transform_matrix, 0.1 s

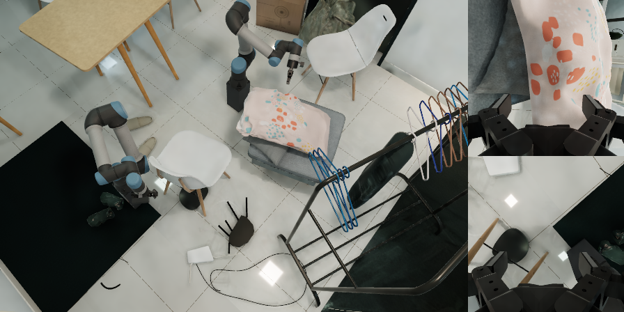R 325 -597 603, 1 2 -100, -66 -75 -2, 85. L 427 643 609, 36 -74 -57, 25 -52 82, 85. Camera 1166 -756 2529, -30 33 -90, 75 67 0
right matrix: 0.749 -0.663 0.010 0.325 -0.663 -0.749 0.020 -0.597 -0.006 -0.022 -1.000 0.603; gripper: 0.085
left matrix: 0.899 0.249 0.360 0.427 0.437 -0.516 -0.736 0.643 0.002 0.819 -0.573 0.609; gripper: 0.085

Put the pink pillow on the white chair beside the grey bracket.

right matrix: 0.749 -0.663 0.009 0.325 -0.663 -0.749 0.020 -0.597 -0.006 -0.022 -1.000 0.603
left matrix: 0.900 0.250 0.358 0.427 0.437 -0.516 -0.737 0.641 0.000 0.819 -0.573 0.607
